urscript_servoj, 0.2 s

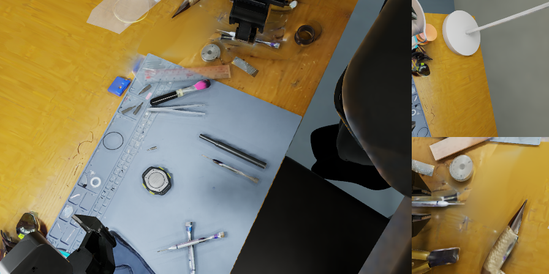R joints -59 -52 94 -93 -119 51 -43, 357 -248 24, 1 1 -100, 28 -96 -1, 22. L joints 26 14 12 -159 30 80 10, 360 231 227, 79 -10 -60, -14 -99 -2, 107. Camera 147 192 962, 17 -25 -95, -83 -56 0
servoj([-1.0288, -0.9117, 1.6329, -1.6233, -2.0738, 0.8873, -0.7570]) # right
rq_move(202) # right
servoj([0.4546, 0.2371, 0.2067, -2.7728, 0.5284, 1.3925, 0.1783]) # left
rq_move(0) # left

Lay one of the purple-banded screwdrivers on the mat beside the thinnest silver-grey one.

servoj([-1.0153, -0.8989, 1.6392, -1.6051, -2.0554, 0.8778, -0.7407]) # right
rq_move(200) # right
